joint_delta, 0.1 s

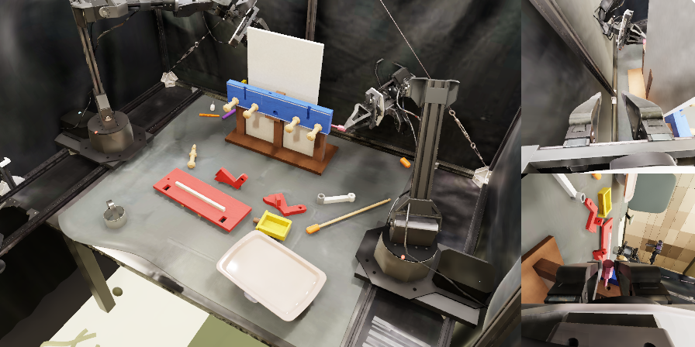R joints -70 34 -7 48 115 124, 269 -211 159, -85 39 -35, -39 -2 92, 14. L joints 57 1 5 -53 45 86, 366 97 299, 24 -83 -51, -95 -10 -28, 34. Camera -682 -461 855, 64 36 -68, 49 -87 0

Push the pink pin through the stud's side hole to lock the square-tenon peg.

R500500500500500500486 L496513497502500499501
